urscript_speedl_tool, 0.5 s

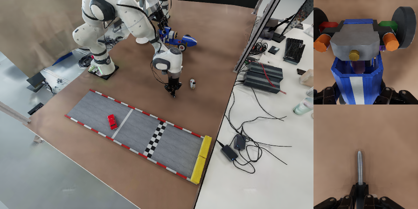R 107 852 677, 3 100 -8, 95 0 31, 18. L 76 687 1259, 46 87 -19, 41 -2 91, 65. Camera 869, -1 83 56, 100 2 0

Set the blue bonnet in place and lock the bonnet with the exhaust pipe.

speedl(in_tool([0.000, 0.000, 0.000, 0.00, 0.00, 0.00]), a=5) # right
rq_move(255) # right
speedl(in_tool([0.012, 0.000, 0.020, 0.01, 0.01, 0.01]), a=5) # left
rq_move(181) # left
